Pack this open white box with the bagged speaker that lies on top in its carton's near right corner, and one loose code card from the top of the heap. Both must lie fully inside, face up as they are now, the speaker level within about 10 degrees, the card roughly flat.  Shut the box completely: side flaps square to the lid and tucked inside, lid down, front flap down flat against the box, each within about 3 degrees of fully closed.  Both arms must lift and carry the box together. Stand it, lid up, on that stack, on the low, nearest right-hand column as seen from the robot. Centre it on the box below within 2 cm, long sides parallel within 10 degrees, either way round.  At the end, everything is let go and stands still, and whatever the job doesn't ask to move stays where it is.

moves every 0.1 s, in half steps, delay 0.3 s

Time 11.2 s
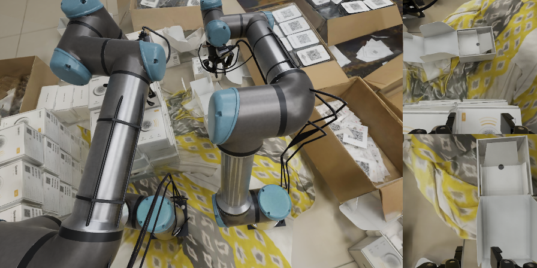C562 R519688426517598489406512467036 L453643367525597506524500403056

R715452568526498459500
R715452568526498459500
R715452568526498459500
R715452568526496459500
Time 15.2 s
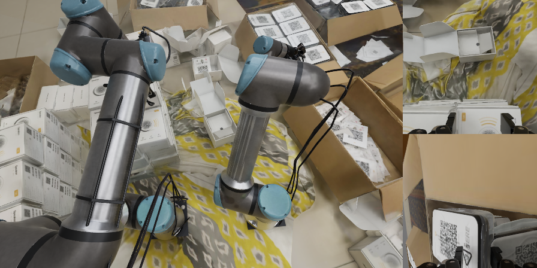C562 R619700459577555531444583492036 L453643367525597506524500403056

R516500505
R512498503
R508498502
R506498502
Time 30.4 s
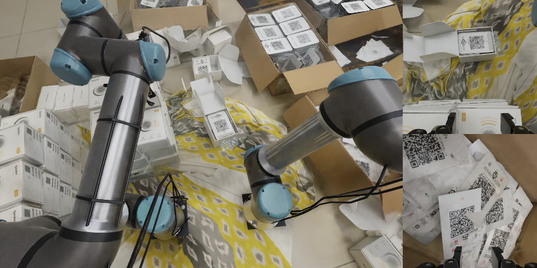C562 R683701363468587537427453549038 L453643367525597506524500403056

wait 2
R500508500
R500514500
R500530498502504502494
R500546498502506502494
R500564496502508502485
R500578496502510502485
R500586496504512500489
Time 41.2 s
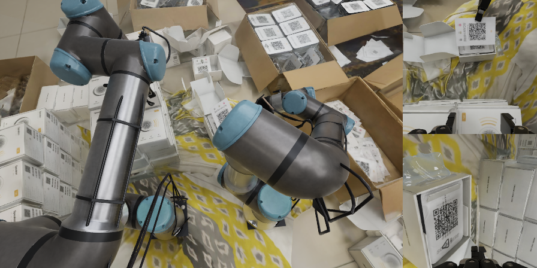C562 R526703381414550512448417481001 L453643367525597506524500403056

R496538498496498508498
R498532498496498506498
R498524500
R500518500
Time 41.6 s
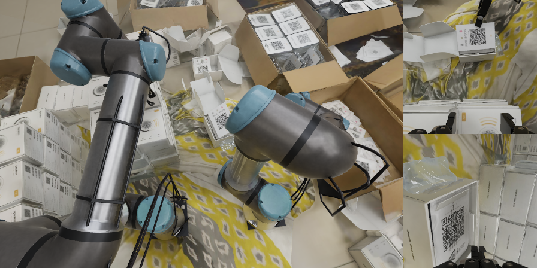C562 R525709381411546507453413482001 L453643367525597506524500403056

R500512500
R500506500
hold
hold
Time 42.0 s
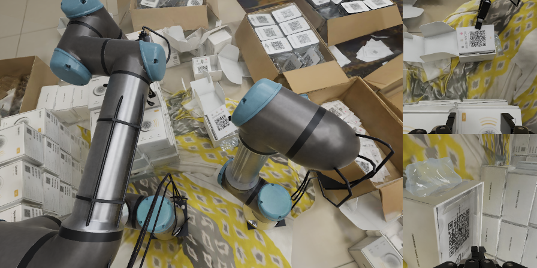C562 R525712380411544506455412483001 L453643367525597506524500403056

R502504500502500496518
R506508502504500490518
R512510503507500482518
R518510505509500476518
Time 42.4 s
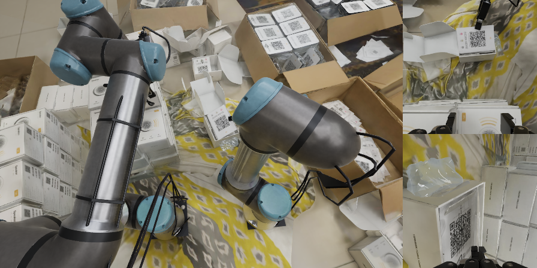C562 R525713380410544506456412483001 L453643367525597506524500403056

R526502509509500480508
R533492510505500486500
R531470511504500492500
R531452511
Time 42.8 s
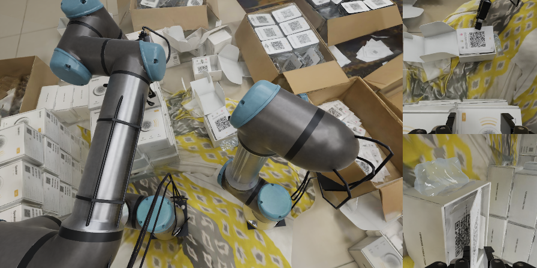C562 R526714381413549507450415481019 L453643367525597506524500403056

R524434509
R520424507
R514432505
R510444504
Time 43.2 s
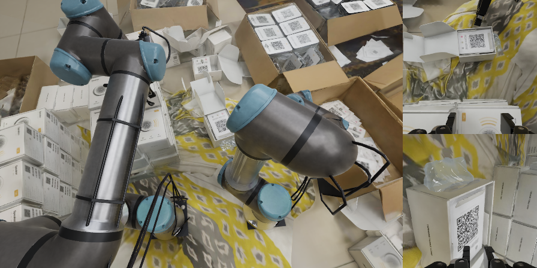C562 R529712382415553508447418480019 L453643367525597506524500403056

R508462502
R506476502
R504486502
R502492502
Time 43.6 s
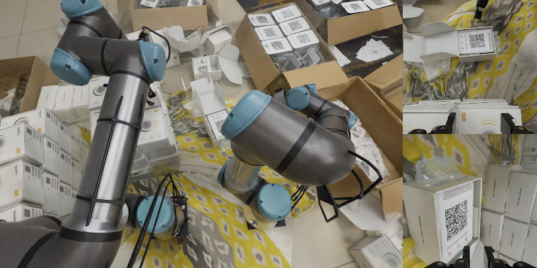C562 R531704383416553508447418480019 L453643367525597506524500403056

R502494502
R502496500
hold
hold
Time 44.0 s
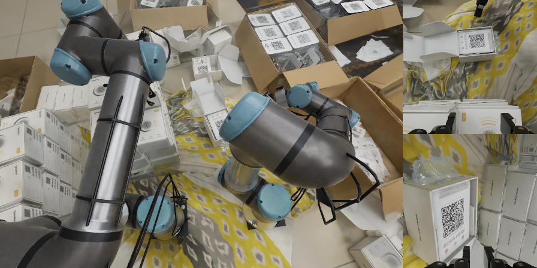C562 R531702383416553508447418480019 L453643367525597506524500403056

hold
R495496512500500494500
R489494523499498488500
R469490558497494474500
R448484587494490462500
R426478622491488446500
R409474650491484436500
R398474667491484428500
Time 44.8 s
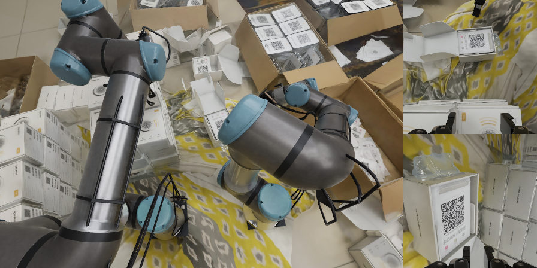C562 R530701385418557507443421480019 L453643367525597506524500403056

R390476677490482424500
R390488677490484424500
R390498673491484426500
R396516667493484430500
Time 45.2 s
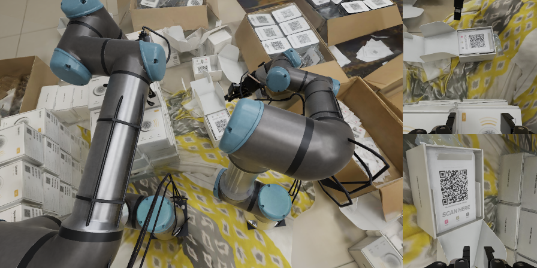C562 R521698401435576499426436478019 L453643367525597506524500403056

R399530659493484432500
R403544653493484434507
R407554647491484436507
R410562640491486438510
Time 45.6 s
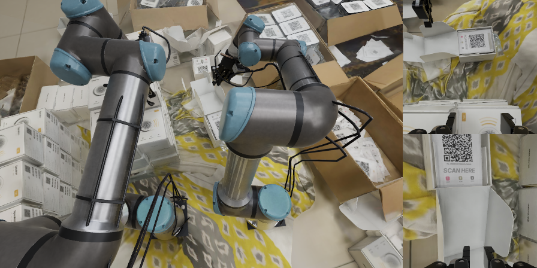C562 R508698422461592491412460475019 L453643367525597506524500403056

R414566634491486440510
R433576605494490454500
R450586576496492466500
R468594546497494480500
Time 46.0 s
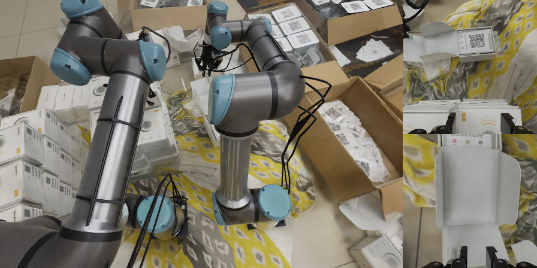C562 R498703440487598486406484470026 L453643367525597506524500403056

R481600525499496488500
R494578498500498494500
R505554480
R512524461496500498500
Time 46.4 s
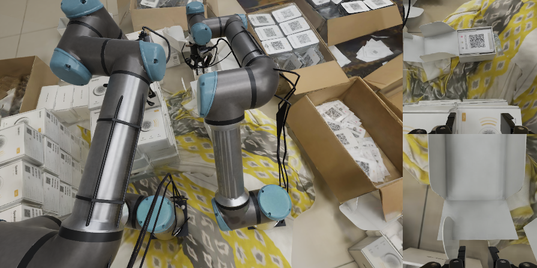C562 R491713450504599484406498466029 L453643367525597506524500403056

R516498453494500496500
R518476451494500496500
R520470449492500496500
R520472447492500496500
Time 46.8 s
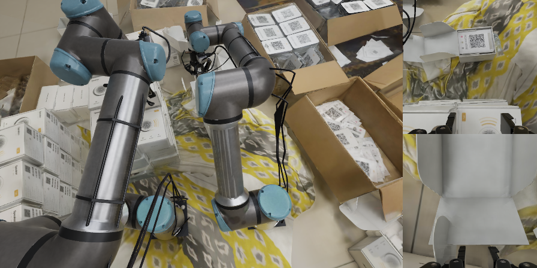C562 R491720449506598483406500466029 L453643367525597506524500403056

R520476447492500498500
R518480451492500498500
R516482455494500498500
R511486473
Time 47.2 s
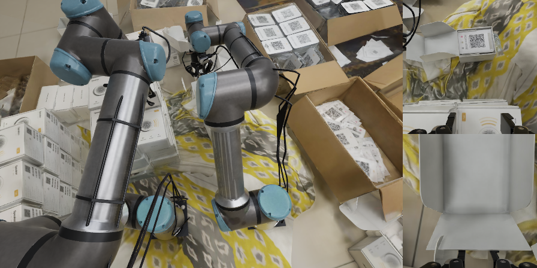C562 R493717443507598480406500466029 L453643367525597506524500403056

R504488490
R498474508
R493458520
R503440520496500498500
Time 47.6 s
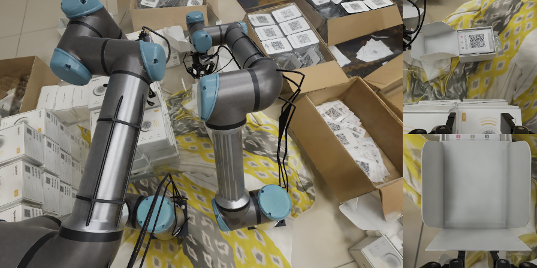C562 R495715438508597478406500466029 L453643367525597506524500403056

R515432513492500496500
R548442492480500493500
R579456474471500489500
R596470463465500488500
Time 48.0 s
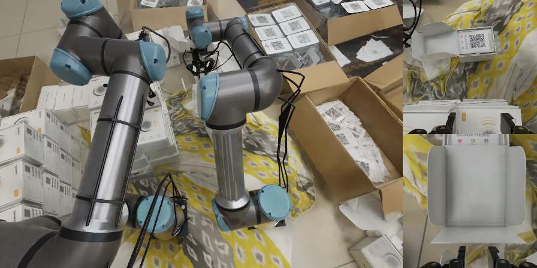C562 R495710439508597477406500466029 L453643367525597506524500403056

R604482457463500486500
R588488462469500489500
R571494469476500491500
R547496480484500495500
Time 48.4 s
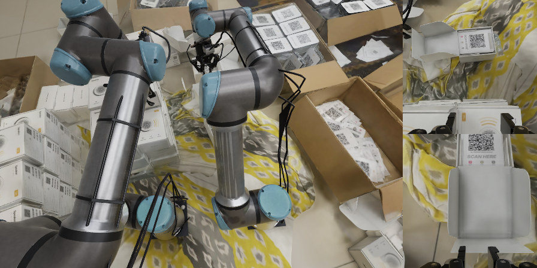C562 R502704437512594468406500466029 L453643367525597506524500403056

R528500489490500496500
R516502495494500498500
R508502498
R504502500
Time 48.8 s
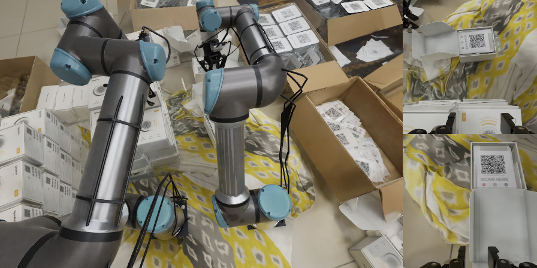C562 R512703433515589458406500466029 L453643367525597506524500403056

hold
hold
hold
hold
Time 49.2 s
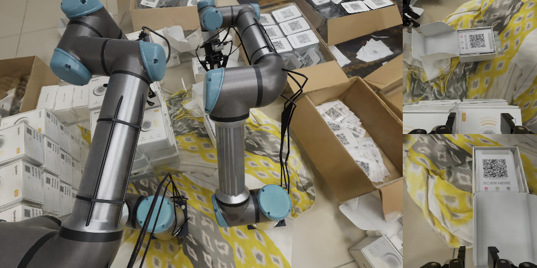C562 R513703433516588456406500466029 L453643367525597506524500403056

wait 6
R500506496
R502512494
R503528486
R505542478
R507550470
R506558466500500498500
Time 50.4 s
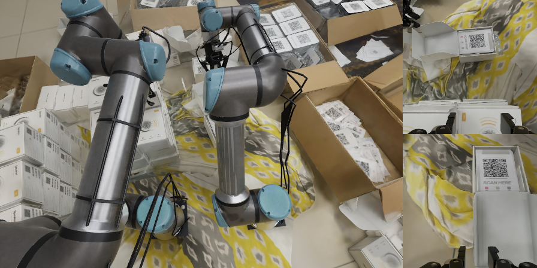C562 R513704433516588456406500466029 L453643367525597506524500403056

R505552468500500498470
R501542472500500500470
R499526480500500500470
R497514488
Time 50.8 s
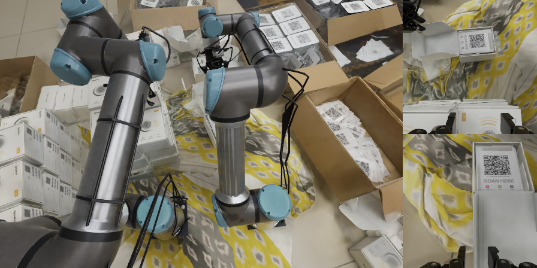C562 R514710430516588455406500466029 L453643367525597506524500403056

R500496490510500504483
R500482490520500507500
R503462482539500514500
R507444478555500521500
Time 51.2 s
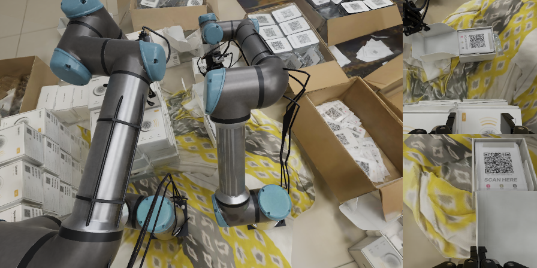C562 R514714427516588455406500466003 L453643367525597506524500403056

R510434467569500525497
R512430461577500528497
R514430453581500530497
R518432447583500530497
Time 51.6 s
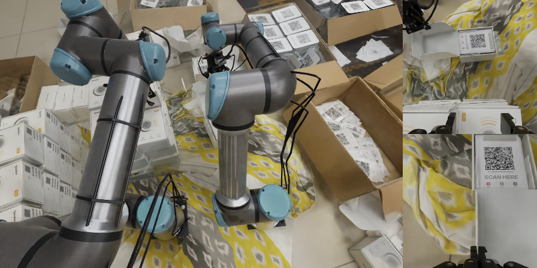C562 R514711426512594468406500466003 L453643367525597506524500403056

R519438441583500530497
R521442435583500530497
R523450429583500530497
R523456425583500530497
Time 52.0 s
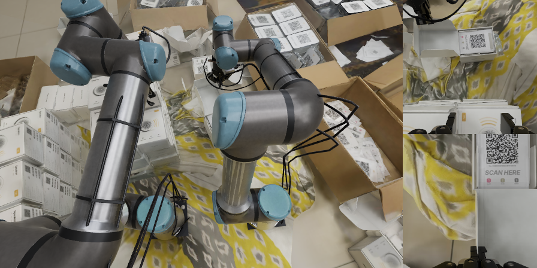C562 R516703421500600500406500466003 L453643367525597506524500403056

R523466425579500528497
R523472427575500527497
R517482437561500521497
R514488447549500516497
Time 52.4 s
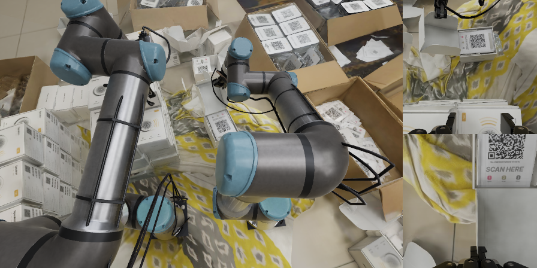C562 R519696414487593534406500466003 L453643367525597506524500403056

R510488459533500510516
R508486468518498507516
R510472461510498504516
R514456455504500502516
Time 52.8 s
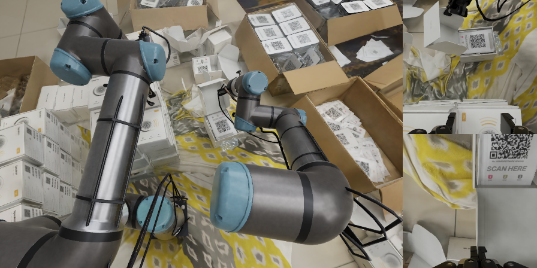C562 R522693407479579558406500466003 L453643367525597506524500403056

R494434454492500496500
R476416455480500493494
R450398458467500488486
R430386461457500484486
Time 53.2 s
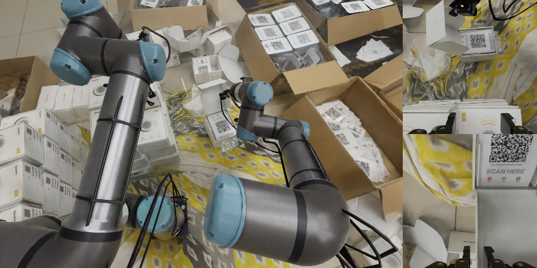C562 R523691402477575562406500466019 L453643367525597506524500403056

R421394482447500480481
R418406500441500477485
R424440542431500473493
R430468579423500472495
